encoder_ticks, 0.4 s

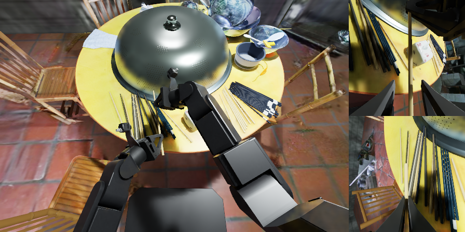R joints -19 -3 28 -80 -48 -9 66, 542 90 141, 18 74 -65, 31 -67 -67, 4. L joints -21 -4 -11 109 43 4 -32, 416 84 113, 74 -49 -47, -5 -73 68, 39. Torso joints 20. Base. Camera 220 24 626, 49 0 -87, 1 -100 1
1827,2014,2370,1132,1498,1945,2795,4,1805,1999,1927,3284,2541,2088,1678,39,20,0,0,2048

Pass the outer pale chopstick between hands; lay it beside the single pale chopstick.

1748,2044,2447,1161,1546,1921,2830,0,1752,1975,1942,3341,2562,2083,1673,65,20,0,0,2048
